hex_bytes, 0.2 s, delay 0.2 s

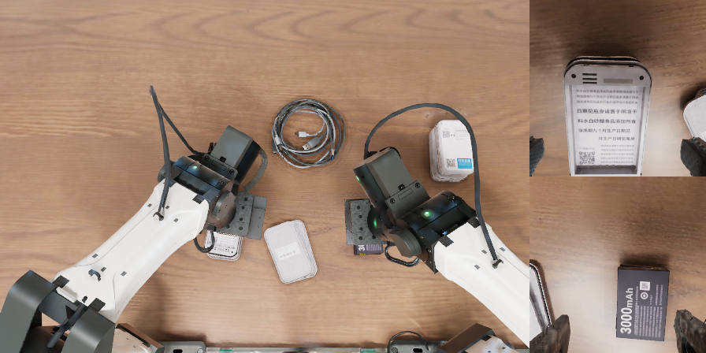R 155 799 202, -13 95 27, 99 11 9, 63. L -80 814 207, 6 99 10, 99 -4 -17, 79. Camera 890, -2 95 33, 100 2 0

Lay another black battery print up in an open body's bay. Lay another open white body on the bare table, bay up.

7E38138317D17BE7FC57C8008008008008008002B8
